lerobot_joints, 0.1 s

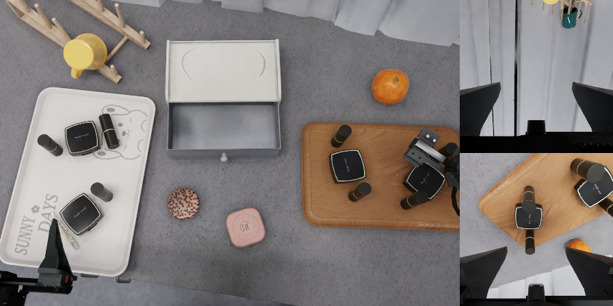R joints -26 103 58 -23 0 12, 344 -422 156, 31 -16 -94, 60 80 6, 89. L joints 0 0 3 -7 2 -3, 241 239 293, 99 -8 -13, 7 100 -5, 90. Camera 159 -41 890, 29 -1 -96, -2 -100 0
{"right_j1.pos": -25.5, "right_j2.pos": 103.1, "right_j3.pos": 58.0, "right_j4.pos": -22.7, "right_j5.pos": 0.1, "right_j6.pos": 11.9, "right_grip.pos": 100, "left_j1.pos": 0.4, "left_j2.pos": 0.3, "left_j3.pos": 3.4, "left_j4.pos": -7.4, "left_j5.pos": 2.3, "left_j6.pos": -3.1, "left_grip.pos": 100}

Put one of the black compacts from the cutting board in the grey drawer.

{"right_j1.pos": -26.3, "right_j2.pos": 114.1, "right_j3.pos": 68.2, "right_j4.pos": -30.0, "right_j5.pos": 1.9, "right_j6.pos": 14.8, "right_grip.pos": 100, "left_j1.pos": 0.4, "left_j2.pos": 0.3, "left_j3.pos": 3.4, "left_j4.pos": -7.4, "left_j5.pos": 2.3, "left_j6.pos": -3.1, "left_grip.pos": 100}
